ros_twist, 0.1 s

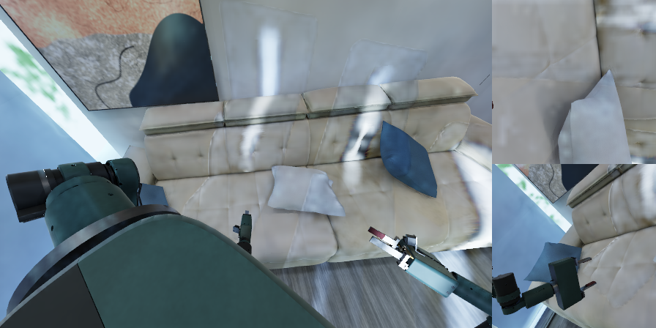R 505 -119 480, 5 100 -4, 73 -6 -68, 85. L 378 293 225, 64 53 -56, 52 25 82, 85. Base. Head 40 49. Camera 150 38 1015, 49 46 -74, 64 -77 -6

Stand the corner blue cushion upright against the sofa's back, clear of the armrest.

right_twist: {linear: {x: 0.000, y: 0.000, z: 0.000}, angular: {x: 0.00, y: 0.00, z: 0.00}}
right_gripper: {position: 0.086}
left_twist: {linear: {x: 0.000, y: 0.000, z: 0.000}, angular: {x: 0.00, y: 0.00, z: 0.00}}
left_gripper: {position: 0.086}
cmd_vel: {linear: {x: -0.034, y: 0.035}, angular: {z: 0.02}}
head: {pan: 0.00, tilt: 0.00}
